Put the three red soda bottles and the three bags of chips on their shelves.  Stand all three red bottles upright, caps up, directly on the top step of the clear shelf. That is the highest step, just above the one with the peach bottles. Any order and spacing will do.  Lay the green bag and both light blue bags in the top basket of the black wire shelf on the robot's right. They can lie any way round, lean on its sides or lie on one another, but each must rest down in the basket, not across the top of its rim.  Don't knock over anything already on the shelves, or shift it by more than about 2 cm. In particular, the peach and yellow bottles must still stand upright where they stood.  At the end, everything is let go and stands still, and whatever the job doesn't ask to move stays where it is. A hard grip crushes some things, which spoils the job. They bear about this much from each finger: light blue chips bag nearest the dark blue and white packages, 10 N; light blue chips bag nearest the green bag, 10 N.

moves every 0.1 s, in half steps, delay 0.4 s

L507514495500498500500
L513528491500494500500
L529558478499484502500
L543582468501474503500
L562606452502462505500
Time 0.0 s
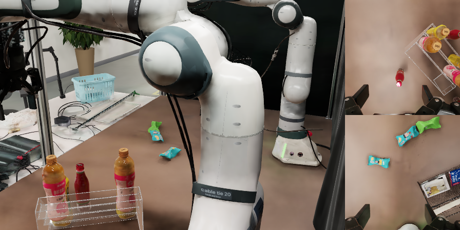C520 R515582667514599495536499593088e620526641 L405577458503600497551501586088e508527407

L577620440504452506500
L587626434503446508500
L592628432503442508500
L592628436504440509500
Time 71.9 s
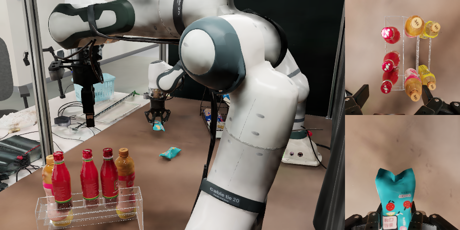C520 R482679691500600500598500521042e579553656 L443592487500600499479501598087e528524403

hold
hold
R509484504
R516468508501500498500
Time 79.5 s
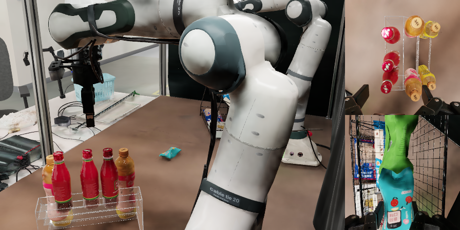C520 R583598734527596502596472506049e643525642 L443592487500600499479501598087e528524403

R466416488
R445416466
R427426448
R400460417496506500500
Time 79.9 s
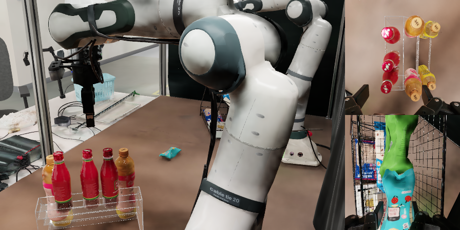C520 R583598734527596502596473506049e643525642 L443592487500600499479501598087e528524403

R382490392495512502500
R371526373495516506500
R372552367495520506500
R382582370496524509500
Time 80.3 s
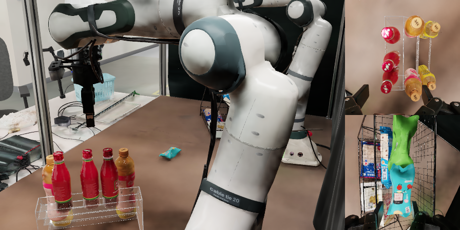C520 R577586730527596505596473507049e642524641 L443592487500600499479501598087e528524403

R388604375495526511500
R396618381496528513500
R402624382496530513500
R404622383496532513500
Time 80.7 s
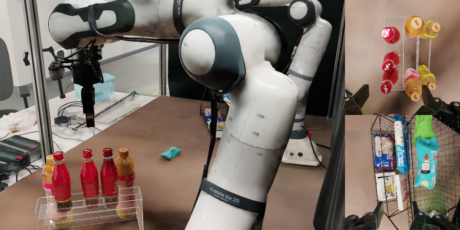C520 R560587713524597506597476499049e641524640 L443592487500600499479501598087e528524403

R403620380493532514500
R401618380493532514500
R400616381493534514500
R399616380494534513500
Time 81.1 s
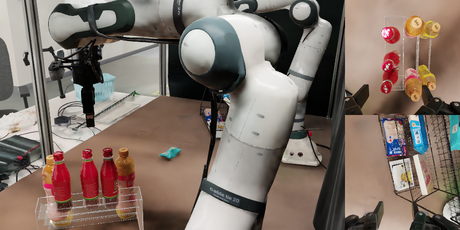C520 R545603696519598506597482485049e639524639 L443592487500600499479501598087e528524403

R397618380492534512500
R397620380490532511500
R397622380490530511500
R398626382489530508500
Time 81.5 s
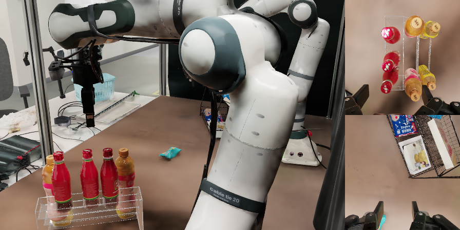C520 R532619679511599505595491470049e635524638 L443592487500600499479501598087e528524403

R399630383489528508500
R403638389488526505500
R407644396489522504500
R419640415491516500500
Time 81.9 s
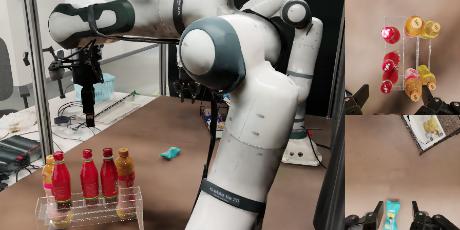C520 R518635662504600505590499456049e626525638 L443592487500600499479501598087e528524403

R428634433492510498500
R442616460496506496500
R453602481497504496500
R464580496
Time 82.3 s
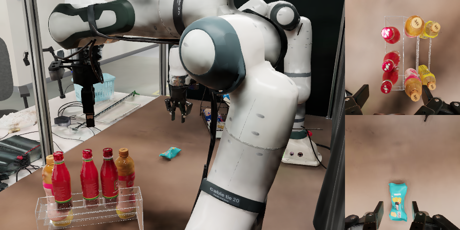C520 R507654645499600503585503447049e612529639 L443592487500600499479501598087e528524403

R472562502
R478542505
R481526506
R483516507
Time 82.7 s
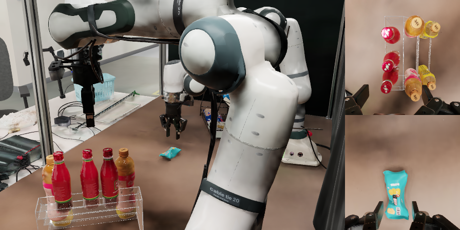C520 R502668638499600501583501445049e600534640 L443592487500600499479501598087e528524403

R483514507
R483514507
R485516508
R485516508
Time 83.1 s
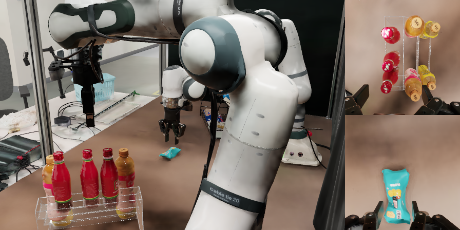C520 R500674637499600500583501445049e595537640 L443592487500600499479501598087e528524403

R486516506
R486516506
R486516506
R486516506
R486516506
R487516507
R490514506
R496510504
hold
R503498499
R505494498
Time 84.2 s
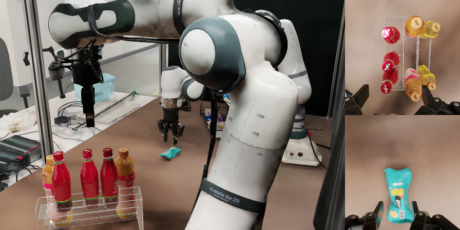C520 R498675638499600500583501444049e594538641 L443592487500600499479501598087e528524403

R507492499
R506492501
R506494501
R506494501
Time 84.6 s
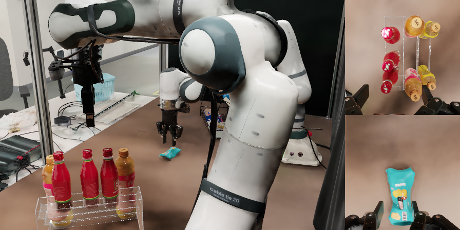C520 R497677638499600500583500444049e592539641 L443592487500600499479501598087e528524403

R506494501
R506494501
R506494501
R506506501501500498513
R506518501500500500513
R509540500500500500513
R510562498
R507574499
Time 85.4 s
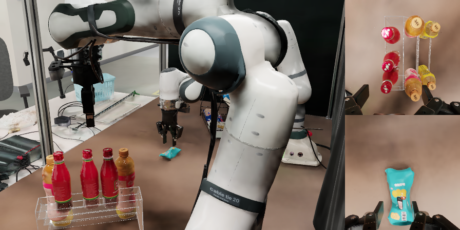C520 R498677638500600500583500444049e592539641 L443592487500600499479501598087e528524403

R505578498
R504568497
R501556498
R499538497
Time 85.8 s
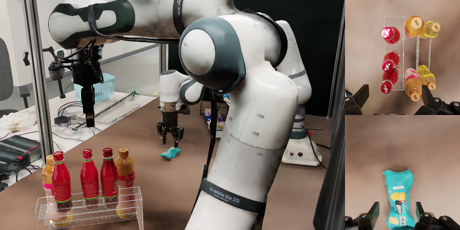C520 R499681638501600501583499444062e590540641 L443592487500600499479501598087e528524403

R496526498
R494516499
R494510499
R494506499
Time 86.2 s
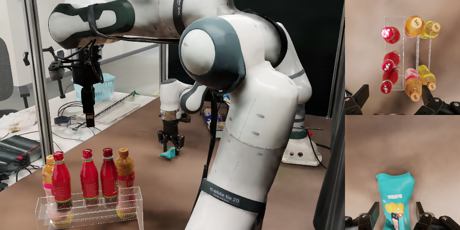C520 R500691638502600500583499444062e585544641 L443592487500600499479501598087e528524403

R494506499
R494506499
R494506499
R494506499
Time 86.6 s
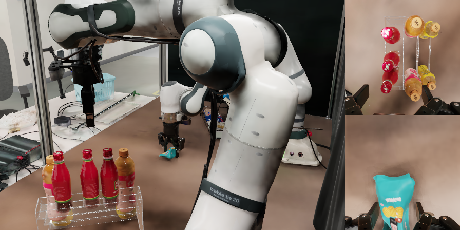C520 R500693638502600500583499444062e584546641 L443592487500600499479501598087e528524403

R496506498
R498504499
hold
hold
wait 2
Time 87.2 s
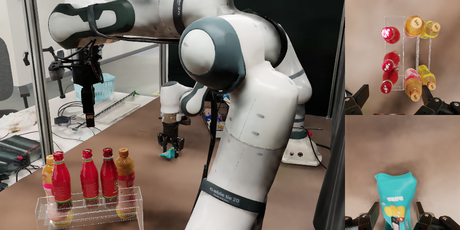C520 R499693638500600500583500444062e584546641 L443592487500600499479501598087e528524403

R502500501500500500480
R502502501500500500480
R503502499500500500480
R503502499500500500495
hold
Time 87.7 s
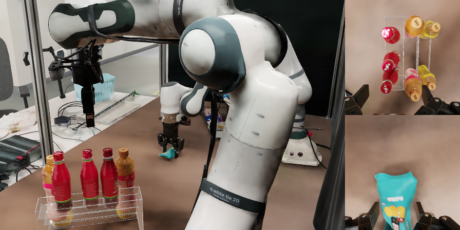C520 R499693638500600500583500444062e583546642 L443592487500600499479501598087e528524403

hold
R503492499
R503480499
R503460499
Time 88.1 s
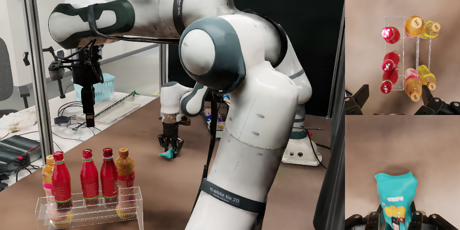C520 R499693638500600500583500444042e584546641 L443592487500600499479501598087e528524403

R504438502
R510418507
R519406512
R523414512
R530428512
R532454507
R531472504496498496500
R527484500496498496500
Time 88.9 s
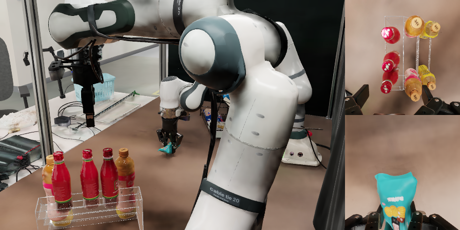C520 R497685639499600501582502443042e587543641 L443592487500600499479501598087e528524403

R523486498496498496500
R521486497495498497500
R521486499495498497500
R519486498495498497500
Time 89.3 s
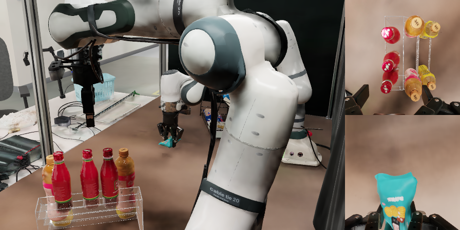C520 R498680641499600502582502443042e591540641 L443592487500600499479501598087e528524403

R519484498495498497500
R519484498495498497500
R519484498495498497500
R519484498495498497500
R519484498495498497500
R517484497495496497500
R513486495495496497500
R510490494
R506496492
R503498490
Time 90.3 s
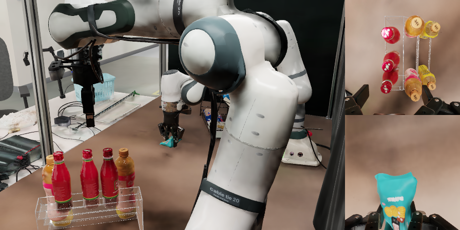C520 R500680641500600502582501443042e592539641 L443592487500600499479501598087e528524403

R503500490
R502500492
R502500492
R502500492
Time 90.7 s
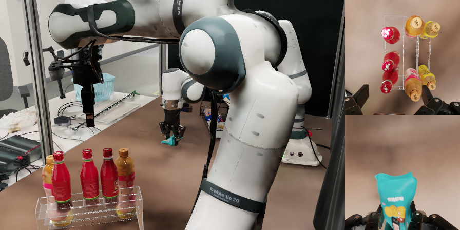C520 R501678642501600501583500444042e593538641 L443592487500600499479501598087e528524403

R500498491
R500498491
R501498494
R500498496
R500498496
R500498496
R501498494
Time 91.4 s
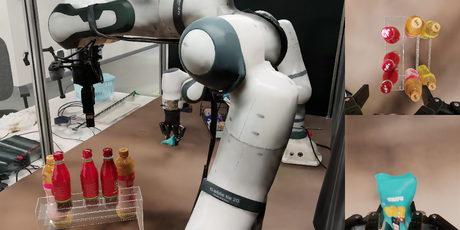C520 R501678641501600501583500444042e593538641 L443592487500600499479501598087e528524403

R501498494
R500498496
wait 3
R505484503
R511470510500498500500
R526438529501492498500
R539412544500488496500
R558384562501484494500
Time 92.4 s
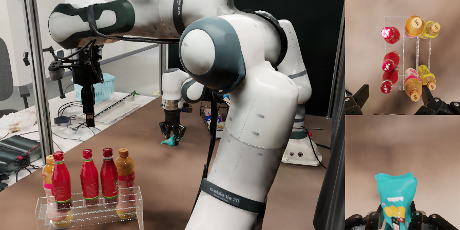C520 R501678641501600500583499444042e593538641 L443592487500600499479501598087e528524403

R572368576499480493500
R581362585500476491500
R586366587500472491500
R587372590500472491500
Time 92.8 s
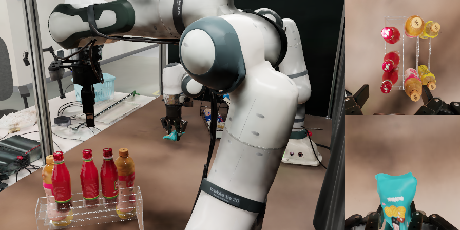C520 R504670645503600500585497448042e599535641 L443592487500600499479501598087e528524403

R584378591498470490500
R582382592498470490500
R578384595496470489500
R576382598499470488500
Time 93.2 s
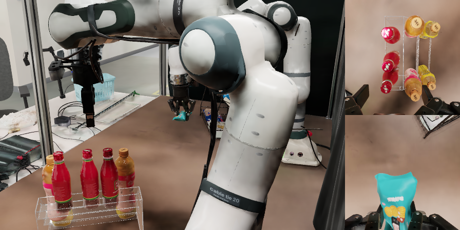C520 R515650657509600500591492460042e615528641 L443592487500600499479501598087e528524403

R572378603499470488500
R569376608501470489500
R570374615504470488500
R572376621504472487500
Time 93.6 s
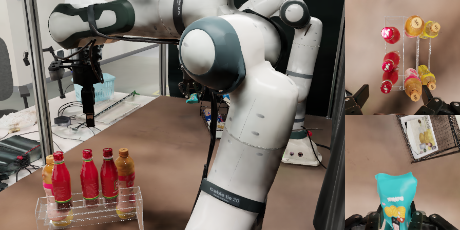C520 R530632670515599499596485475042e628525639 L443592487500600499479501598087e528524403

R575376622504472487500
R580378622504476488500
R586380623505480489500
R598390618506486492500
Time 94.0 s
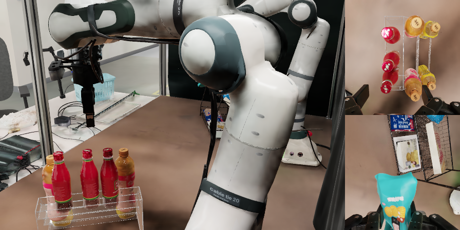C520 R541616680520598497597480490042e636524638 L443592487500600499479501598087e528524403

R610400611508492493500
R611426591509496496500
R611448573509500496500
R594474549511500496500
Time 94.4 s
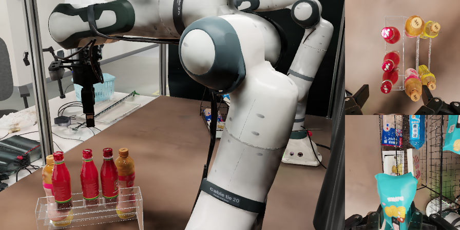C520 R556597696525597498597475505042e642524637 L443592487500600499479501598087e528524403

R582496532511502496500
R562512519511500496500
R548518515511500496500
R530512520511500496500
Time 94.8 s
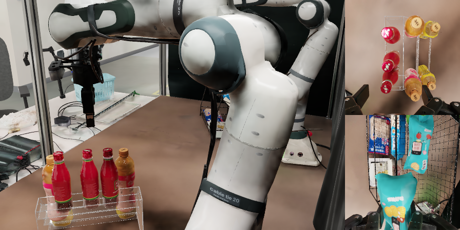C520 R571587705526597498596474509042e648525636 L443592487500600499479501598087e528524403

R518508527511502496500
R508502533513502497500
R505500536513502497500
R502500537513502497500
